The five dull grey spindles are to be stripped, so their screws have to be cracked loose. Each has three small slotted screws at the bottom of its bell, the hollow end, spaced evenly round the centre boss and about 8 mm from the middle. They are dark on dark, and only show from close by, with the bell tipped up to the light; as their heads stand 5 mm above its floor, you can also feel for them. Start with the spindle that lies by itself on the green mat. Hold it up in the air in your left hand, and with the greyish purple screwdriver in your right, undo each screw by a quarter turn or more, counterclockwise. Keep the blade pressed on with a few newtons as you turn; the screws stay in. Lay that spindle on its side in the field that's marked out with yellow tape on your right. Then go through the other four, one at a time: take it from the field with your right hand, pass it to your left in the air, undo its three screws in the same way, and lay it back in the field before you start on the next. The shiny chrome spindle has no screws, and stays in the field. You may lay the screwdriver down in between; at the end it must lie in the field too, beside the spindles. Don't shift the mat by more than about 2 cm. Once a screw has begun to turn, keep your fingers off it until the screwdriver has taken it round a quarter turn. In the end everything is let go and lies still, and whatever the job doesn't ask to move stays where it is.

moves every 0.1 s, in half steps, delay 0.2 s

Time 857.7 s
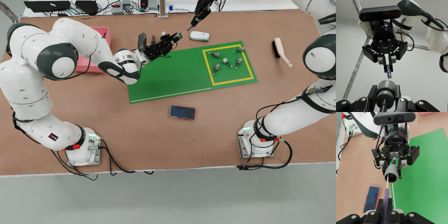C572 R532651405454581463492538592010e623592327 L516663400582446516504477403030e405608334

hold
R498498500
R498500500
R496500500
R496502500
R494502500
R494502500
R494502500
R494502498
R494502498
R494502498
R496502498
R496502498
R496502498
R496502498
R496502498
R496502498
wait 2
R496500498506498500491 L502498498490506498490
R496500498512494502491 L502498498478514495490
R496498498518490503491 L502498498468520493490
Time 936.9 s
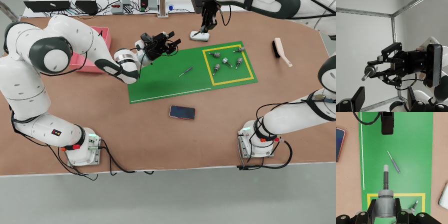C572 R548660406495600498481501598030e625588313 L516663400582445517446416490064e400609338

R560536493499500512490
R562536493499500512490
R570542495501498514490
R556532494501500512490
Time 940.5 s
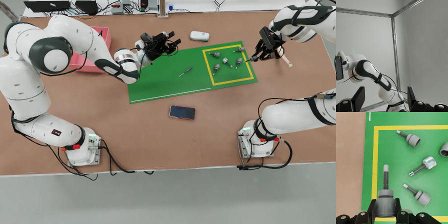C572 R636716404468594491480502598030e640587312 L516663400582445517446416490064e400609338

R515566517502498510490
R507556518502500508490
R501548522502500508490
R501540524502500508490
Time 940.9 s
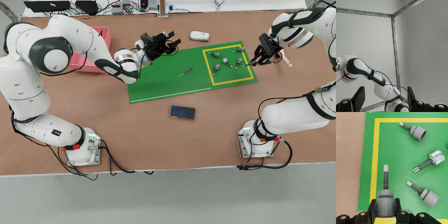C572 R639727404464593490478502597030e641589321 L516663400582445517446416490064e400609338

R501534524504500506490
R503530524504500506490
R503526522504500506490
R503524522504500506490
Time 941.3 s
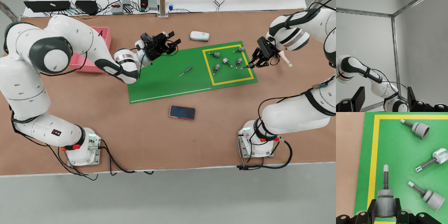C572 R639733404462592489477502597030e641590326 L516663400582445517446416490064e400609338

R503524522
R503524522
R501520522
R501514522
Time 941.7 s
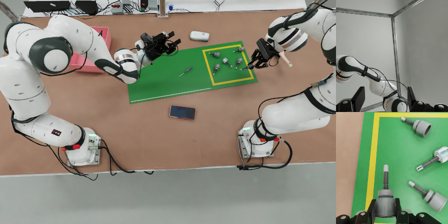C572 R639736404460591489476502597030e641591329 L516663400582445517446416490064e400609338

R501508522
R499506522
R499504522
R499506518
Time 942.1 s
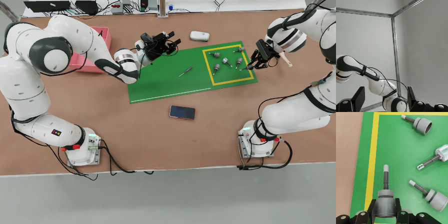C572 R639737404460591489476502597030e641592331 L516663400582445517446416490064e400609338

R501506512
R502504506
hold
hold
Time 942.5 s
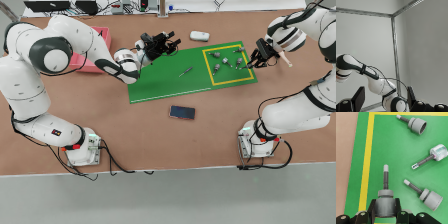C572 R639738406459591490477500597030e641593332 L516663400582445517446416490064e400609338

hold
R498498498
R498498498
R498498498
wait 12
R500512498
R500528498
R500542496
R502556496
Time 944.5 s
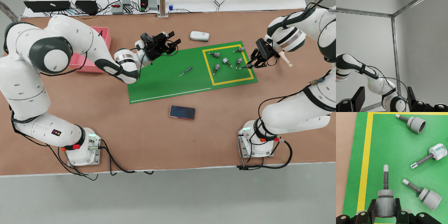C572 R639738407459591491477500597030e641593333 L516663400582445517446416490064e400609338

R502566496
R504570498
R504560500
R504548502
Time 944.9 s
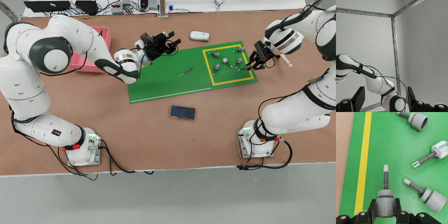C572 R639743406459591492478499597030e641594336 L516663400582445517446416490064e400609338

R506536506
R506530510
R505528512
R505528512
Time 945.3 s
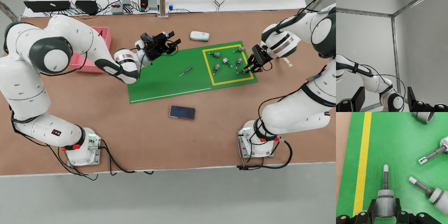C572 R639749405459591491477500597030e641597340 L516663400582445517446416490064e400609338

R503526512
R503522512
R503518512498498502522
R505516512498498502522
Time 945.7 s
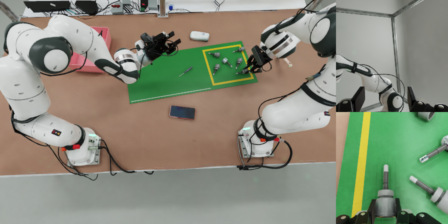C572 R639750405459591491478499597030e641597341 L516663400582445517446416490064e400609338

R505516512498498502522
R504514510498500502514
R500512504
R498508500
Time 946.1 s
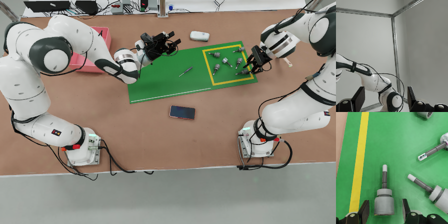C572 R639751406459591491477499597052e641598342 L516663400582445517446416490064e400609338

hold
R498496498
R498494498
R500494498
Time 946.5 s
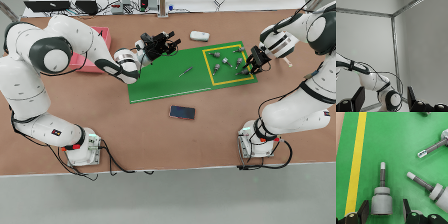C572 R639754407459591490477500597052e641600345 L516663400582445517446416490064e400609338

R500494498
R500494498
R500450498
R500408498
R507380522500500498508
R516370543498500496508
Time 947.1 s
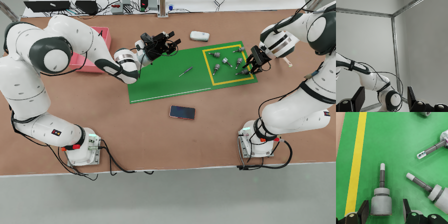C572 R639751407457590490477499597052e642598342 L516663400582445517446416490064e400609338

R523406565498502494508
R529452577496502494500
R533494579494502492500
R535520584490500492500
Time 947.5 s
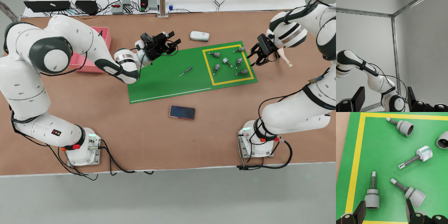C572 R640734415456589493477496597060e642595336 L516663400582445517446416490064e400609338

R538532590490500492500
R540534592490502492500e518558587
R542532596490502492500e520562585
R540528596490502492500
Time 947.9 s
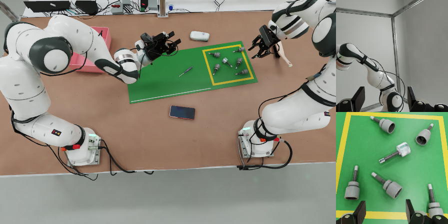C572 R643732429456589494477496597060e643599343 L516663400582445517446416490064e400609338

R534524592490502494500
R527522569492502492500
R524522559492500492500
R522520549492500492500
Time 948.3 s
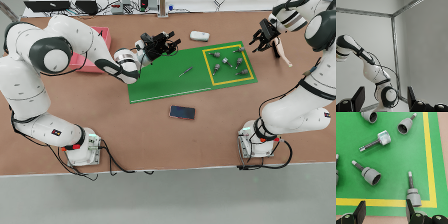C572 R647734442456589493478496597060e645605352 L516663400582445517446416490064e400609338

R520518543492500492500
R520516539492502492500
R521518533492502492500
R519518527492502492500
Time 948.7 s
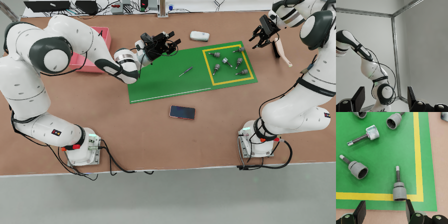C572 R648734448456589493477496597060e646609356 L516663400582445517446416490064e400609338

R517518523492502492500
R517518521492502492500
R515518521490502492500
R515518519490502492500
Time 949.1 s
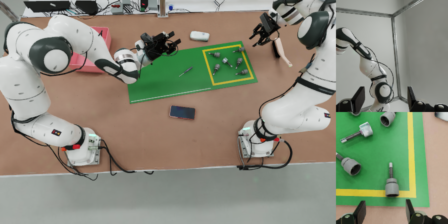C572 R649734452455589494478496597060e647612359 L516663400582445517446416490064e400609338

R513518515492500492500
R514518509492500492500
R512518502492502492500
R512516501492502492500
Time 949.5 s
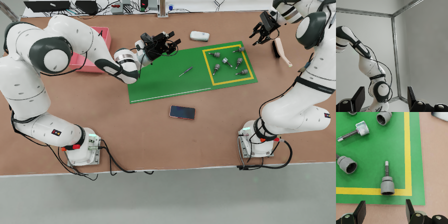C572 R649735454455589493478496597060e647614360 L516663400582445517446416490064e400609338

R512516501492502492500
R510516500492502492500
R508514500494502492500
R504510502496500496500
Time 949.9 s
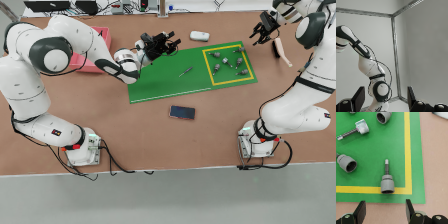C572 R650735455457590492478498598060e647615361 L516663400582445517446416490064e400609338

R504506502
hold
hold
hold
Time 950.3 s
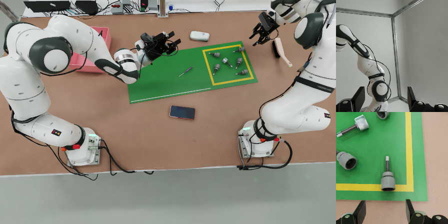C572 R651737455459590490478500598060e648616362 L516663400582445517446416490064e400609338

R500496496
R500498496
R498498496
R498498496
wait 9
R482516493500498500500
R466532491500496500500
R454550490500494498500
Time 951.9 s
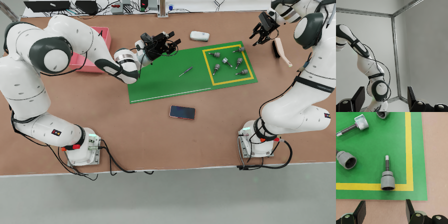C572 R651737455458590490478501598060e647616362 L516663400582445517447416490064e400609338

R452560492502492498500
R464552498504494498500
R476550503504496498500
R484548505
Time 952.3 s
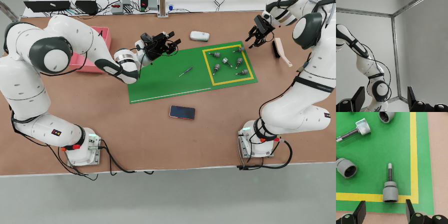C572 R645742452458590488476502597060e646617362 L516663400582445517447416490064e400609338

R488546507
R490546510
R490542512
R492534512
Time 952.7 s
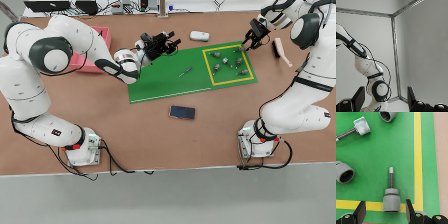C572 R642746451459590487475502597060e645618363 L516663400582445517447416490064e400609338

R491532514
R491530514
R489532514
R490534512
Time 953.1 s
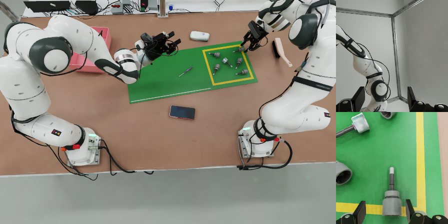C572 R641749450460590487474503597060e645619364 L516663400582445517447416490064e400609338

R490532512
R491526514
R493520514
R495518516506500502500
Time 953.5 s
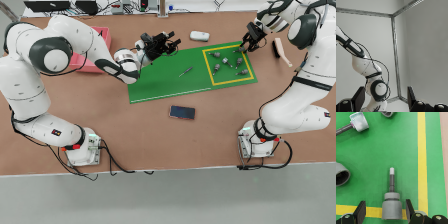C572 R640752450460591486474503597060e645620365 L516663400582445517447416490064e400609338

R495516516506500502500
R495516516506500502500
R495514514
R498512510
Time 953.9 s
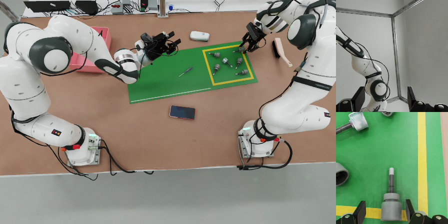C572 R639752450460591487474502596060e644620365 L516663400582445517447416490064e400609338

R500506508
R502502506
R504498506
R502496506
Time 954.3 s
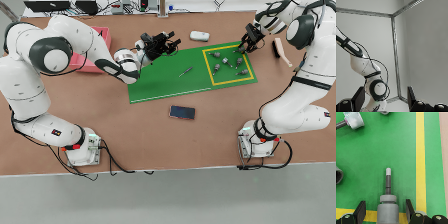C572 R639755451459590488474500597060e644621366 L516663400582445517447416490064e400609338

R502496504
hold
hold
hold
